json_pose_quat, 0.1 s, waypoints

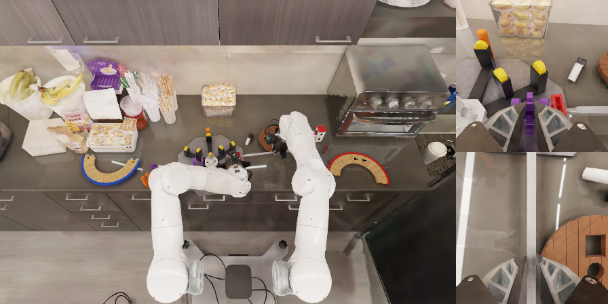R 600 -187 54, 7 18 -98, 99 13 10, 10. L 567 19 70, 81 10 -57, 12 -99 -1, 8. Camera -111 26 1234, 51 1 -86, 1 -100 -1
{"right": {"position": [0.600, -0.187, 0.054], "rotation": [0.030, -0.654, -0.750, -0.091], "gripper": 0.010}, "left": {"position": [0.567, 0.019, 0.070], "rotation": [0.032, -0.885, -0.053, -0.462], "gripper": 0.008}}

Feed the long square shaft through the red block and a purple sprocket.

{"right": {"position": [0.598, -0.182, 0.055], "rotation": [0.034, -0.653, -0.751, -0.093], "gripper": 0.000}, "left": {"rotation": [0.033, -0.885, -0.053, -0.461], "gripper": 0.000}}
